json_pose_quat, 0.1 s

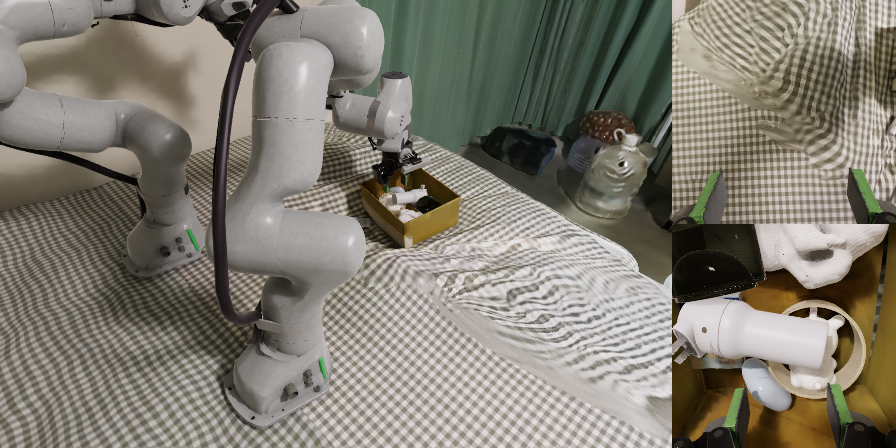R 568 -24 84, 10 -3 -99, -96 25 -10, 59. L 355 310 414, 51 1 -86, -4 -100 -4, 87. Camera -293 -703 808, 53 58 -63, 74 -68 -1
{"right": {"position": [0.568, -0.024, 0.084], "rotation": [0.031, -0.612, 0.789, -0.042], "gripper": 0.059}, "left": {"position": [0.355, 0.310, 0.414], "rotation": [0.014, -0.964, 0.024, -0.263], "gripper": 0.087}}

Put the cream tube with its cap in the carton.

{"right": {"position": [0.563, -0.023, 0.117], "rotation": [0.034, -0.628, 0.776, -0.044], "gripper": 0.060}}
